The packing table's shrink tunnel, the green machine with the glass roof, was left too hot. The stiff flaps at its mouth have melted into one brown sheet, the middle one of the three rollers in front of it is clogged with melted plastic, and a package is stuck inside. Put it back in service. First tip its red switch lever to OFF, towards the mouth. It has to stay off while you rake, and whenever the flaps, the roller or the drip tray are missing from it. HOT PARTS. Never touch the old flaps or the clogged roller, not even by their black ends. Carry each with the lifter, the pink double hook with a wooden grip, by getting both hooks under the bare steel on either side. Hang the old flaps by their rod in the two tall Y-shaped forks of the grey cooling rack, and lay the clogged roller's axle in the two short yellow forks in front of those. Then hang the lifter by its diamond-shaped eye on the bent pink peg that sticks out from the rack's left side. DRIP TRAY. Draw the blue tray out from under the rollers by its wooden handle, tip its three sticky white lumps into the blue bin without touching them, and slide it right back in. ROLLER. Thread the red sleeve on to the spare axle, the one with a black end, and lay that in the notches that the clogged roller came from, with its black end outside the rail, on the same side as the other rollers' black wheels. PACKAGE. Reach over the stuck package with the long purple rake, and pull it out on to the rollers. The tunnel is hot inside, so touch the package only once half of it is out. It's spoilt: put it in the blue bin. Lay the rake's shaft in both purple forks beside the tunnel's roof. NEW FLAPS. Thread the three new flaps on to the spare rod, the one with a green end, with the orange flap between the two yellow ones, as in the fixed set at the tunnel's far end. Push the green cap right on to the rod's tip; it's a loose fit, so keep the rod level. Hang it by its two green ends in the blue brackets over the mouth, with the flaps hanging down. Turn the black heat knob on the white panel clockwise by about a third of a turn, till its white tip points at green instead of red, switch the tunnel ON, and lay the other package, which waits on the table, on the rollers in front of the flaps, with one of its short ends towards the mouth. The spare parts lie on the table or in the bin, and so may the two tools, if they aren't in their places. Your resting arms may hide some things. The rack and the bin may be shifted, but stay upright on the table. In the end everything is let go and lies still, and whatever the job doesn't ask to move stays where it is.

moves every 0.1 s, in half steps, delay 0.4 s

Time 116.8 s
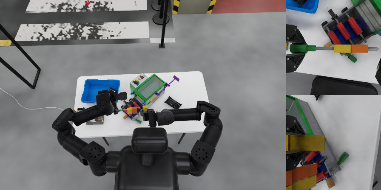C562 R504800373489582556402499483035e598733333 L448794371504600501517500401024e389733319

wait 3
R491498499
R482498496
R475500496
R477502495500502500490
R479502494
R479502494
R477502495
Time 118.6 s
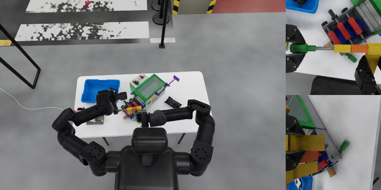C562 R492799372490582556401498484035e587735338 L448794371504600501517500401024e389733319

R475502494
R488502496e487490506
R497502497e497488505
hold
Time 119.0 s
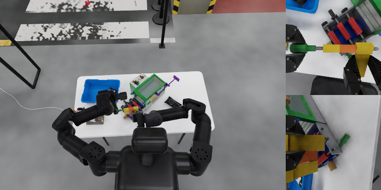C562 R485799371490582556401499484035e580735340 L448794371504600501517500401024e389733319

hold
hold
hold
hold
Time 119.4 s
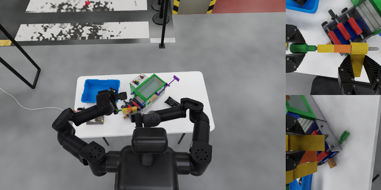C562 R483799370490582556401499484035e577734341 L448794371504600501517500401024e389733319

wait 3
R500500500500500500520
R500500500500500500520
R500500500500500500517
R500500500500500500507
R500490494
R502480487e503476508
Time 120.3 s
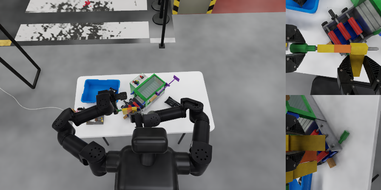C562 R483799370490582556401499484042e577734341 L448794371504600501517500401024e389733319

R506460473e505466509
R510446465502498499500
R518474467500484500500
R525506475497472499500
